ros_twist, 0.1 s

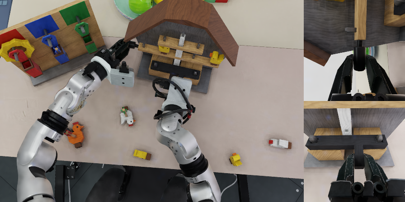R 381 -107 67, 87 -14 -47, -16 -99 0, 14. L 460 39 122, 80 -55 -24, -27 4 -96, 19. Camera 141 -49 820, 24 2 -97, 7 -100 0

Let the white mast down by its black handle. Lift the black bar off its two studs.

right_twist: {linear: {x: 0.000, y: 0.000, z: 0.000}, angular: {x: 0.00, y: 0.00, z: 0.00}}
right_gripper: {position: 0.000}
left_twist: {linear: {x: 0.000, y: 0.000, z: 0.000}, angular: {x: 0.00, y: 0.00, z: 0.00}}
left_gripper: {position: 0.000}
